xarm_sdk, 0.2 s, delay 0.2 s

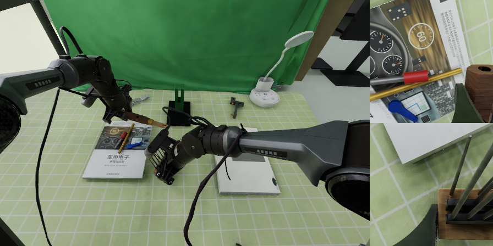R 274 78 19, 17 37 -91, 90 -43 0, 86. L 432 240 92, 25 -8 -97, 91 -31 26, 28. Camera 13 38 515, 67 -2 -74, 1 -100 4
right.set_servo_cartesian([273.5, 77.5, 18.9, -179.7, -24.1, 64.5])
right.set_gripper_position(732)
left.set_servo_cartesian([432.2, 240.2, 92.1, 165.0, -0.2, 71.1])
left.set_gripper_position(239)

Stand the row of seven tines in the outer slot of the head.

right.set_servo_cartesian([275.4, 79.7, 20.9, -180.0, -24.8, 64.2])
right.set_gripper_position(382)
left.set_servo_cartesian([432.0, 240.2, 92.1, 165.0, -0.2, 71.0])
left.set_gripper_position(0)
